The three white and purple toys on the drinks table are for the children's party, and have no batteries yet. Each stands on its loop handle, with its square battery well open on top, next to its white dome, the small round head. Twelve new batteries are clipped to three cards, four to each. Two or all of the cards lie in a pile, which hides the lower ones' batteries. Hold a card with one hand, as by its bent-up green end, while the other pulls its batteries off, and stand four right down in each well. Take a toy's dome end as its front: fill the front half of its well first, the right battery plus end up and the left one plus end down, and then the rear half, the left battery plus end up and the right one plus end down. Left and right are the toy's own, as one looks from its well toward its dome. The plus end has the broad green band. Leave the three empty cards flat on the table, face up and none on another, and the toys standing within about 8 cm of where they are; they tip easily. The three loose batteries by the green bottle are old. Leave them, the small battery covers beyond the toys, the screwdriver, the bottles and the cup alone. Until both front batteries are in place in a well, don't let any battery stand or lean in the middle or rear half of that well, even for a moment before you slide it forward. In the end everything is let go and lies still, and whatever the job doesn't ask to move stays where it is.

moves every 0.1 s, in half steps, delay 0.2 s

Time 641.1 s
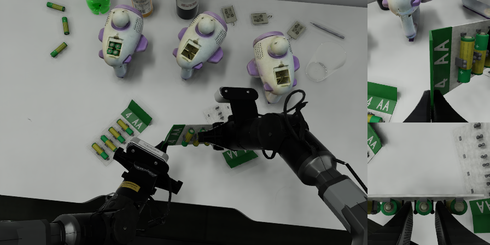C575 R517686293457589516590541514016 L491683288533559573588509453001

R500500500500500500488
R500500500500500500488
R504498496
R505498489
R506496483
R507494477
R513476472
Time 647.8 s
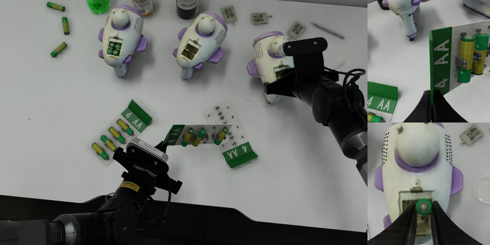C575 R558679328491581557598498519015 L491683288533560573588510453001

hold
hold
hold
hold
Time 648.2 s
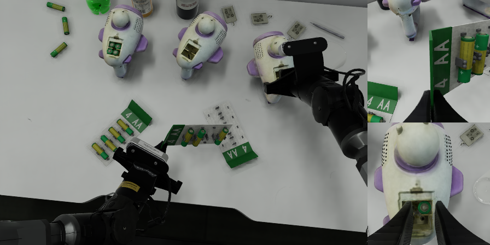C575 R558679328491581557598498519020 L491683288533560573588510453001

R499484494
R499468488
R482450466491500507500
R466432445483498512500
R435440421472496523500
R409458402462496534500
R393490391456496539500
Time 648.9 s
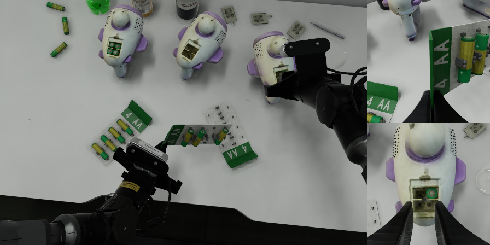C575 R555674322488585552598502519020 L491683288533560573588510453001

R387512388452496542500
R396530401458496537500
R407544410461496532500
R430546431474496523500
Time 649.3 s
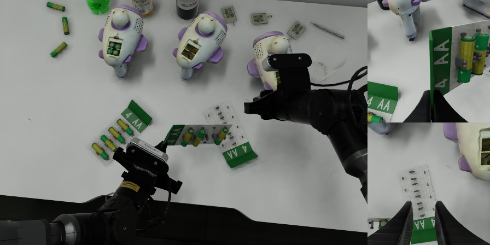C575 R539673307470590531595526517020 L491683288533560573588510453001

R448544449482496516500
R471530473491496509500
R485514490
R492502497
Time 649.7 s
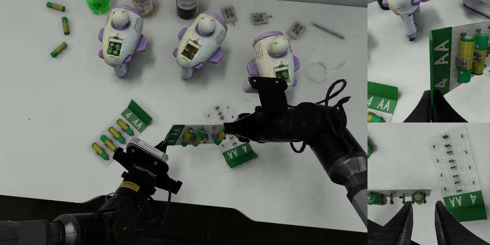C575 R529680296458589518591540513020 L491683288533560573588510453001

R494500497
R496500496
R496500496
R498500496
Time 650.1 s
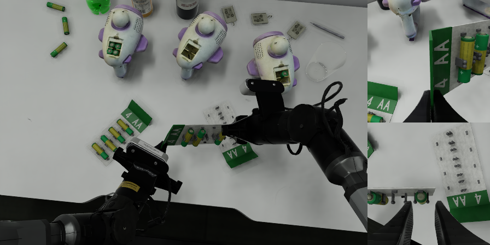C575 R528681296457589518590541513020 L491683288533560573588510453001

hold
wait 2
R492514499
R484526502
R482534502
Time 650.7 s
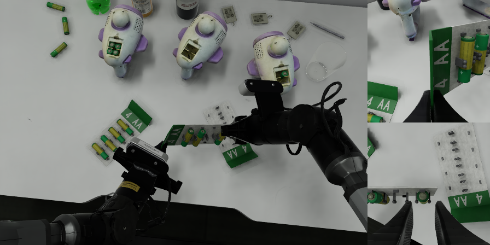C575 R527681295457588517590541514020 L491683288533560573588510453001

R484534504
R488528501
R490522501
R494512503
